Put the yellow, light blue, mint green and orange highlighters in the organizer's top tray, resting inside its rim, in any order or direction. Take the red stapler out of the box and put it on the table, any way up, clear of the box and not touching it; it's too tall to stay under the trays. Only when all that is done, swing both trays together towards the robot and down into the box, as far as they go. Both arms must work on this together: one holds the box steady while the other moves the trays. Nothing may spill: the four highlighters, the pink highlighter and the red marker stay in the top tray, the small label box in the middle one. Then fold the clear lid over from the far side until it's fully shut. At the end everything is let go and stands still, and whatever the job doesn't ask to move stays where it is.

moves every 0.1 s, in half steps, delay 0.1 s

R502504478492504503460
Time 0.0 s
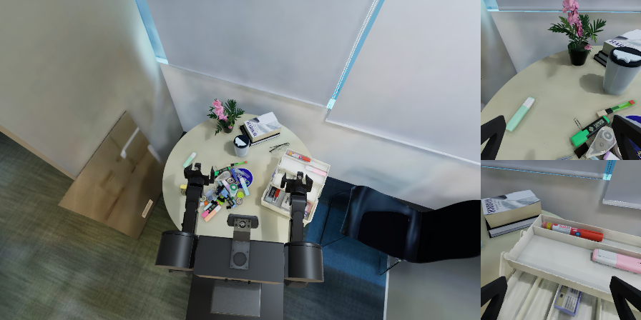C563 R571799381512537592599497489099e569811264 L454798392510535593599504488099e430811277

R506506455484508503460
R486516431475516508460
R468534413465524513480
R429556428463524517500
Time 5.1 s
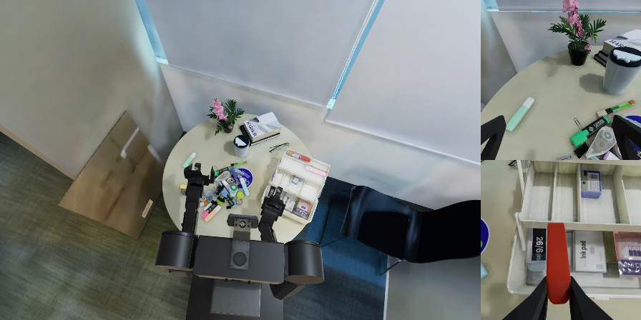C563 R547814353530572563591498459019e556813259 L454798392510535593599504488099e430811277

R489494493
R489494495
R489494495
R489494493
R489496495
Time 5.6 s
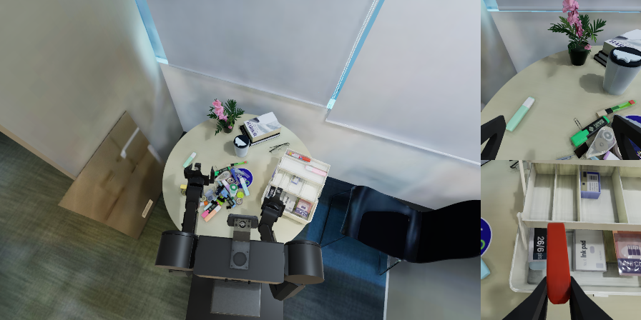C563 R546813352529572563591499459019e556813258 L454798392510535593599504488099e430811277

R494498497
hold
hold
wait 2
R485502489496488500490 L483514508494506503460
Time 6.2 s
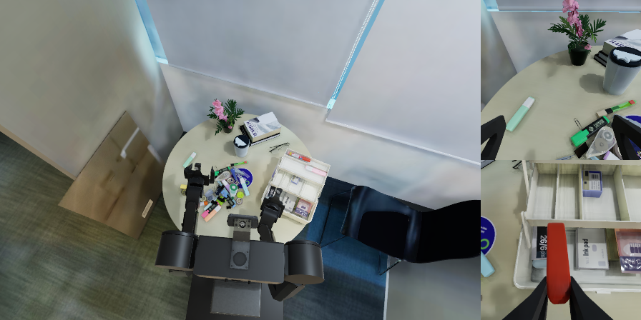C563 R546813352528572564591500459019e556812257 L454798392510535593599504488099e429811278

R472504478496476500490 L467530513488510503460
R454506460494460499490 L424556525477514508460
R451508446491448495490 L403572537469520511475
R442508439491442495490 L382576551467520517491
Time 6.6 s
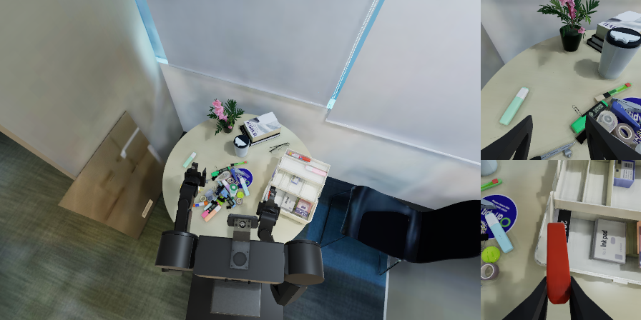C563 R536814347512575565598502479019e560811253 L449806393521545587597503475045e419807280

R440508439492440497490e565480468 L378580551467522513500
R451530450489440495490e575478485 L380586549465522511500
R470552463487442493490 L374592548461520514500
R498580480485446487490 L402592549465518511500
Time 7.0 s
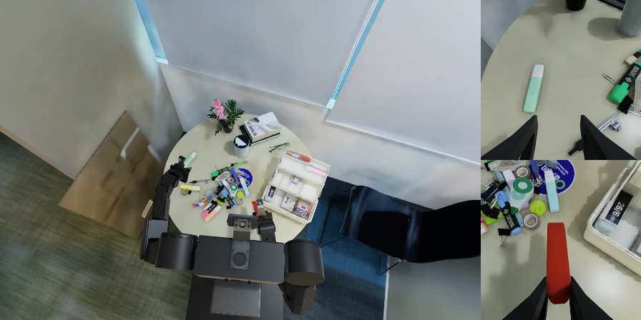C563 R521818335483579558597504523019e572808249 L429821401532565569589503455039e399796292

R518596502484452483490 L420594551471514509500
R525588512488468483490 L460580542480506506500
R527572512493480485490 L483566532488496505500
R516554505493490491490 L501538512
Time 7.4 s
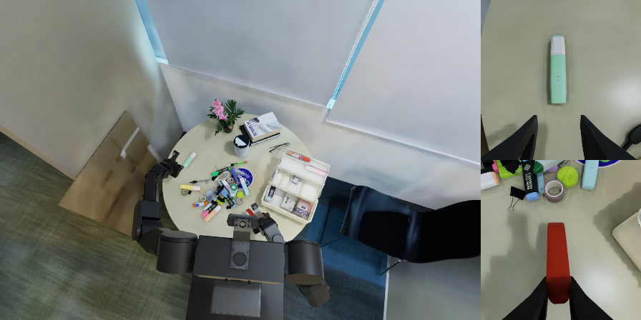C563 R520831333471585545586503550019e587804255 L417835410534576555584501447039e393786308

R521546506497496492490 L509516505
R521530508499500494490 L507500505
R520520504497500492490 L505498506
R518514504497500492526 L505498506
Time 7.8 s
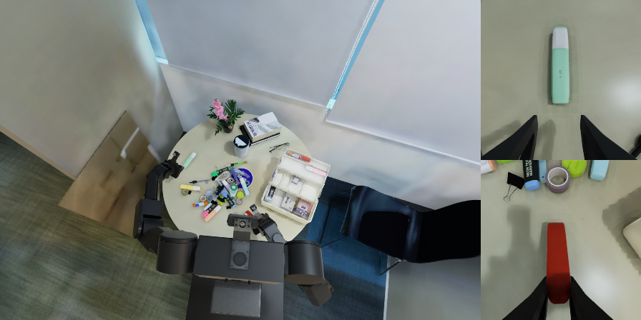C563 R519837333470585543585503553019e588804256 L417839410533577554585500447039e394786309

R516512505499500494526 L505498506
R517512509499500494522 L505498506
R519512506499500494505 L504500504
R522490500
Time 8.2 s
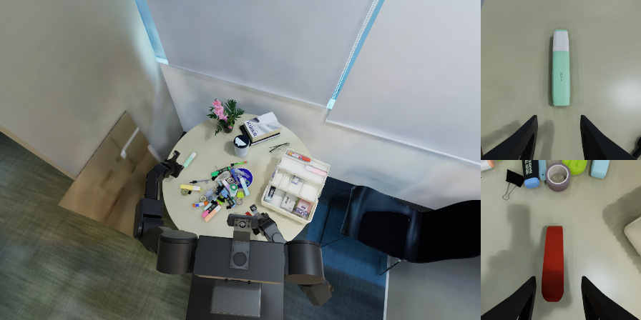C563 R520837333471586542585502553043e589804256 L418838411534577554585500447039e394786310

R521466488
R503446492502488500500
R486436497504478502500
R467456515506460499500
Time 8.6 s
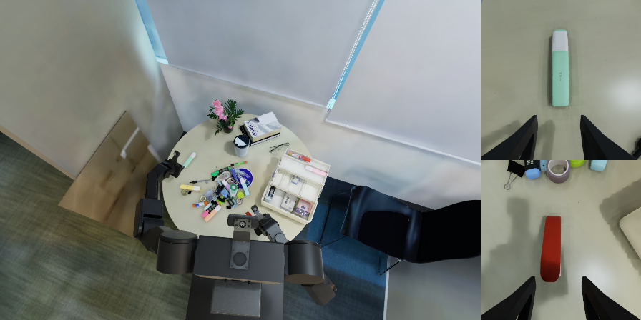C563 R522833330472588538582501557044e592802259 L418838411534577554585500447039e395786310

R448472527506446501500
R447488531504442498500
R453502530499444494500
R451506531499442492500
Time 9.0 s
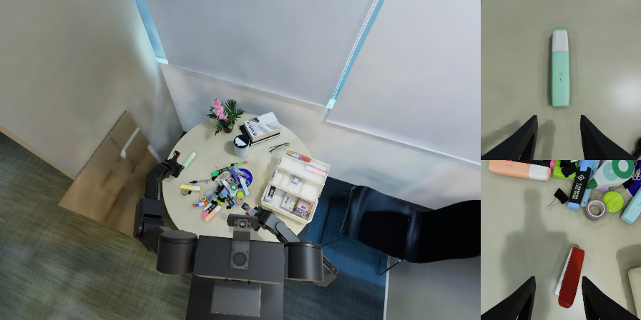C563 R511827334458586527553500585044e595801276 L418838411534577554585500447039e395786310

R449504533501442494500
R443502533500444496500
R432500530498444496500
R430500530500442496500e452458635
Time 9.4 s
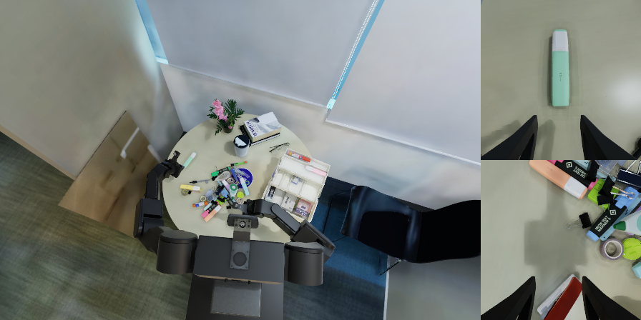C563 R502827338454589508512498599044e593795299 L418838411534577554585500447039e395786310

R433500532500442496500e446448633
R441504531501442494500
R432506530498444496500
R430508524498442496500
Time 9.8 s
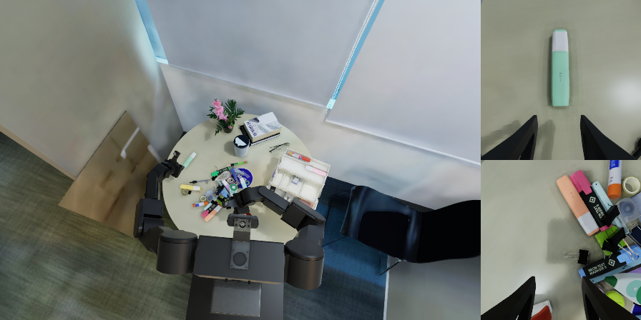C563 R490827343457590489469497595044e582786323 L418838411534577554585500447039e395786310

R430508530499442494500
R432524524499448494500
R431540516499454494500
R448544499496476496500e414486522
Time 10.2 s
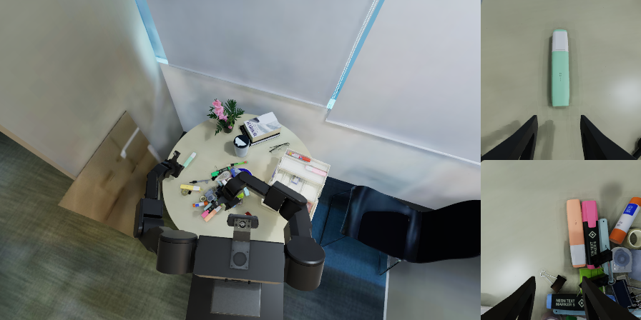C563 R479830347469591474431497573044e563778339 L418838411534577554585500447039e395786310

R459538488494496501500e453490512
R495528494502494496500
R496506498
R496498502
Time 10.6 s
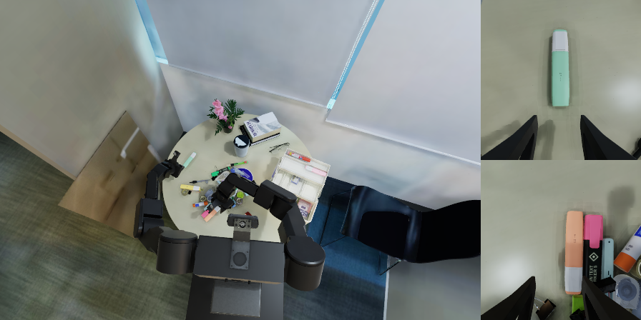C563 R473837345471590469426500568044e553776341 L418838411534577554585500447039e395786310

R496498502
R496498504
R496498502
R494496503
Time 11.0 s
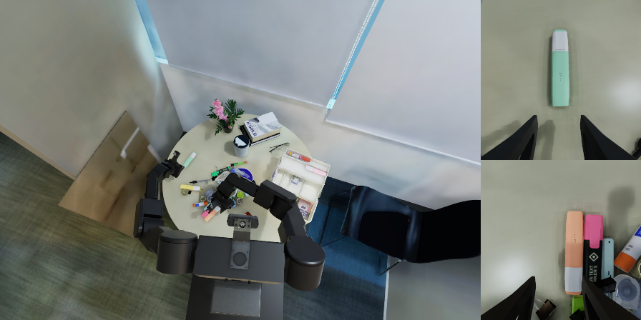C563 R473837345471590469427500568044e553776341 L418838411534577554585500447039e395786310

R494496501
R494498501
R494498499
R496498498
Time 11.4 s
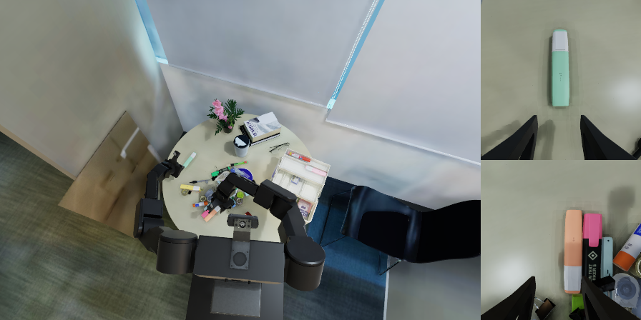C563 R473837346471590469427500568044e553776341 L418838411534577554585500447039e395786310

hold
hold
hold
R493510495500502500500
R487524493
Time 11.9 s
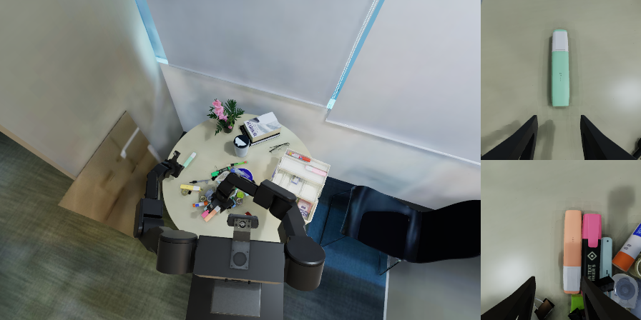C563 R472837346471591469427500568044e552776341 L418838411534577554585500447039e395786310

R485534487e484494505
R484540481496504498500e483492508
R497542484
R494530497
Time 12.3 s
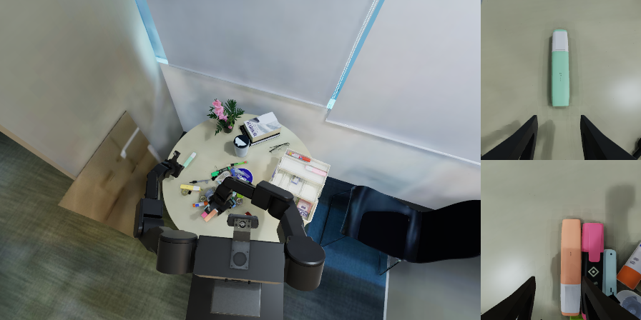C563 R469842343470590469427500569044e549776342 L418838411534577554585500447039e395786310

R496518498
R499512494
R504508496
R504508496
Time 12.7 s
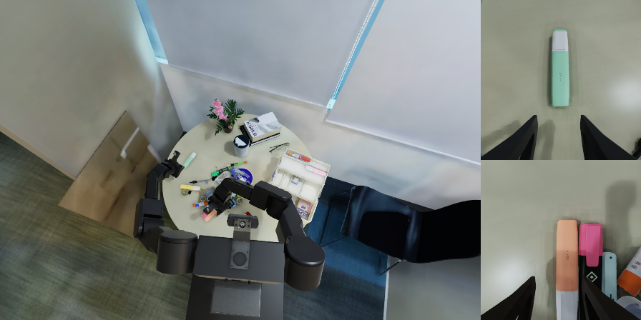C563 R468844344470591470428500569044e547776342 L418838411534577554585500447039e395786310

R504506496
R504506496
R500514496
R497520492
R495522488e492494503
R493518487e492494505
R501518490
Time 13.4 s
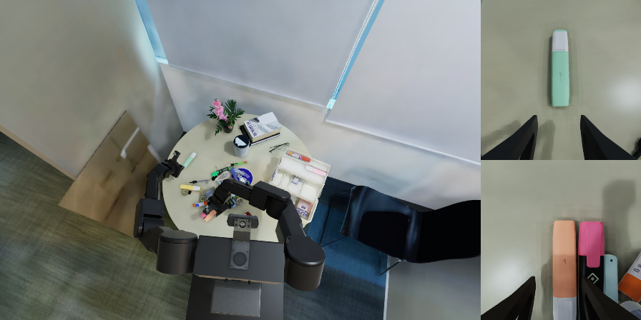C563 R466847344469590470428498570044e546775342 L418838411534577554585500447039e395786310

R505520491
R511520493500502496495
R511518493500502496495
R513518493500502496484
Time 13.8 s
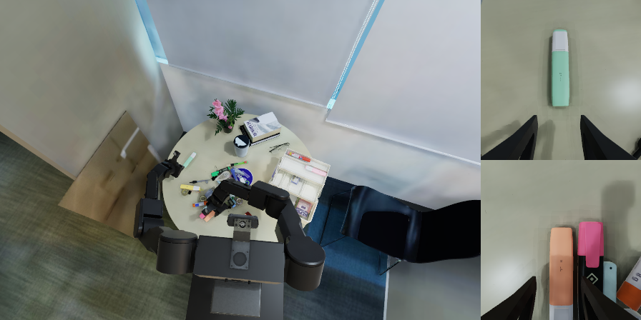C563 R465847343469590470428498569041e545774342 L418838411534577554585500447039e395786310

R513518491498500496487
R511516489498500496489e502498502
R510510495
R506502497498500500476
